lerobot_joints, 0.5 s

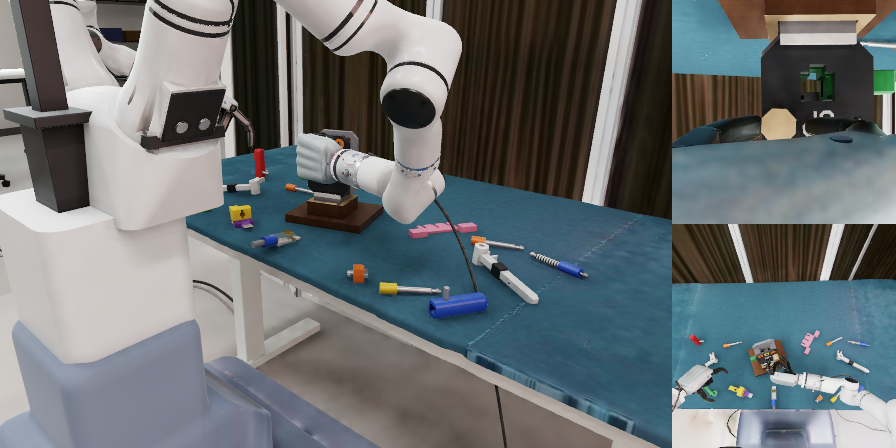R joints 45 -109 29 -44 -155 63 -57, 426 16 128, 86 29 -42, -31 95 1, 32, tips -10 96 122, -26 122 149, -24 69 86, -40 74 73, -55 78 62. L joints -46 -49 16 -112 81 56 -9, 316 234 154, -18 -47 -87, 93 -37 0, 101, tips -10 68 142, 0 159 149, 10 72 83, 28 75 80, 45 79 71. Camera -314 -648 377, 70 63 -35, 67 -74 0
{"right_j1.pos": 45.4, "right_j2.pos": -109.5, "right_j3.pos": 28.8, "right_j4.pos": -44.4, "right_j5.pos": -155.2, "right_j6.pos": 62.7, "right_j7.pos": -57.5, "right_grip.pos": 31, "right_thumb_x.pos": -9.9, "right_thumb_y.pos": 96.5, "right_thumb_z.pos": 122.1, "right_index_x.pos": -25.8, "right_index_y.pos": 122.0, "right_index_z.pos": 148.6, "right_middle_x.pos": -23.9, "right_middle_y.pos": 68.8, "right_middle_z.pos": 86.0, "right_ring_x.pos": -39.5, "right_ring_y.pos": 74.4, "right_ring_z.pos": 73.4, "right_little_x.pos": -55.3, "right_little_y.pos": 77.5, "right_little_z.pos": 62.0, "left_j1.pos": -46.2, "left_j2.pos": -49.2, "left_j3.pos": 15.8, "left_j4.pos": -112.4, "left_j5.pos": 80.6, "left_j6.pos": 55.7, "left_j7.pos": -9.2, "left_grip.pos": 95, "left_thumb_x.pos": -10.1, "left_thumb_y.pos": 67.5, "left_thumb_z.pos": 142.3, "left_index_x.pos": 0.3, "left_index_y.pos": 158.6, "left_index_z.pos": 149.0, "left_middle_x.pos": 10.2, "left_middle_y.pos": 72.4, "left_middle_z.pos": 83.2, "left_ring_x.pos": 28.4, "left_ring_y.pos": 75.2, "left_ring_z.pos": 79.9, "left_little_x.pos": 45.0, "left_little_y.pos": 79.5, "left_little_z.pos": 70.7}

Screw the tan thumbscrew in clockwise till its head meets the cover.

{"right_j1.pos": 46.7, "right_j2.pos": -95.2, "right_j3.pos": 29.0, "right_j4.pos": -73.8, "right_j5.pos": -155.8, "right_j6.pos": 29.7, "right_j7.pos": -65.2, "right_grip.pos": 37, "right_thumb_x.pos": -9.8, "right_thumb_y.pos": 96.6, "right_thumb_z.pos": 122.0, "right_index_x.pos": -25.8, "right_index_y.pos": 121.8, "right_index_z.pos": 148.6, "right_middle_x.pos": -23.9, "right_middle_y.pos": 68.8, "right_middle_z.pos": 86.0, "right_ring_x.pos": -39.5, "right_ring_y.pos": 74.4, "right_ring_z.pos": 73.4, "right_little_x.pos": -55.3, "right_little_y.pos": 77.5, "right_little_z.pos": 62.0, "left_j1.pos": -46.2, "left_j2.pos": -49.2, "left_j3.pos": 15.8, "left_j4.pos": -112.4, "left_j5.pos": 80.6, "left_j6.pos": 55.7, "left_j7.pos": -9.2, "left_grip.pos": 100, "left_thumb_x.pos": -10.1, "left_thumb_y.pos": 67.9, "left_thumb_z.pos": 142.1, "left_index_x.pos": 0.4, "left_index_y.pos": 158.4, "left_index_z.pos": 149.1, "left_middle_x.pos": 10.2, "left_middle_y.pos": 72.4, "left_middle_z.pos": 83.2, "left_ring_x.pos": 28.4, "left_ring_y.pos": 75.2, "left_ring_z.pos": 79.9, "left_little_x.pos": 45.0, "left_little_y.pos": 79.5, "left_little_z.pos": 70.7}
